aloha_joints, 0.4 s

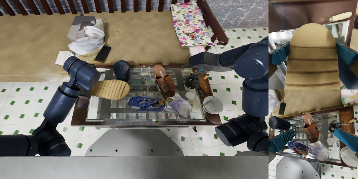R joints 133 -93 63 107 17 -115 -139, 532 -284 247, 45 22 -87, 1 -97 -24, 92. L joints -102 -111 129 -96 21 111 -115, 503 236 99, 22 7 -97, 97 -16 21, 83. Torso joints 302. Base. Head 0 63. Camera 153 -1 752, 46 0 -89, 0 -100 0
[-1.777, -1.933, 2.252, -1.682, 0.368, 1.929, -2.001, 0.90, 2.320, -1.630, 1.104, 1.861, 0.299, -2.010, -2.423, 1.00, 0.302, 0.000, 0.000, 0.000, 0.000, 1.097]

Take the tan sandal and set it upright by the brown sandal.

[-1.651, -1.846, 2.307, -1.979, 0.283, 1.717, -1.841, 0.46, 2.188, -1.700, 1.192, 1.909, 0.345, -1.816, -2.363, 1.00, 0.302, 0.000, 0.000, 0.000, 0.000, 1.097]
